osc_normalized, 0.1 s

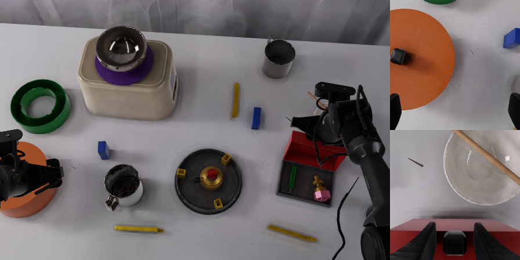R 430 -262 116, 28 -6 -96, -18 -98 1, 35. L 261 361 186, 39 9 -92, 24 -97 1, 99. Camera 5 6 981, 43 3 -90, 7 -100 0

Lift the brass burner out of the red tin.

[-0.041, -0.005, 0.095, 0.008, -0.064, 0.040, 0.27, 0.000, 0.000, 0.000, 0.000, 0.000, 0.000, -1.00]
